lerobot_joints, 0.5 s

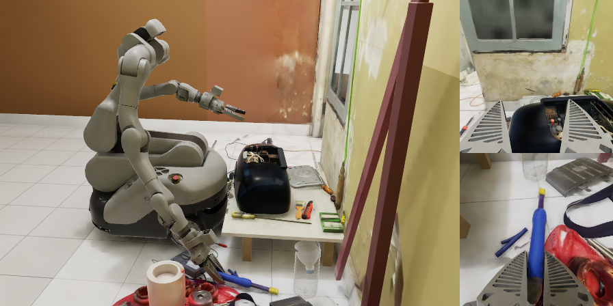R joints -58 -15 16 -44 5 -2 18, 380 -472 25, 61 -8 -79, -13 -99 0, 31. L joints 108 -1 -4 -160 -2 33 -3, 408 246 515, 93 1 -37, 0 -100 -1, 119. Camera 549 -1830 1065, -9 93 -34, 99 10 0
{"right_j1.pos": -57.9, "right_j2.pos": -15.4, "right_j3.pos": 16.4, "right_j4.pos": -44.4, "right_j5.pos": 4.5, "right_j6.pos": -2.3, "right_j7.pos": 18.1, "right_grip.pos": 26, "left_j1.pos": 108.2, "left_j2.pos": -1.1, "left_j3.pos": -4.4, "left_j4.pos": -160.1, "left_j5.pos": -1.8, "left_j6.pos": 33.5, "left_j7.pos": -2.8, "left_grip.pos": 99}

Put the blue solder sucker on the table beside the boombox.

{"right_j1.pos": -64.1, "right_j2.pos": -14.8, "right_j3.pos": 17.1, "right_j4.pos": -58.9, "right_j5.pos": 5.4, "right_j6.pos": -10.7, "right_j7.pos": 17.4, "right_grip.pos": 0, "left_j1.pos": 108.2, "left_j2.pos": -1.1, "left_j3.pos": -4.4, "left_j4.pos": -160.1, "left_j5.pos": -1.8, "left_j6.pos": 33.5, "left_j7.pos": -2.8, "left_grip.pos": 99}
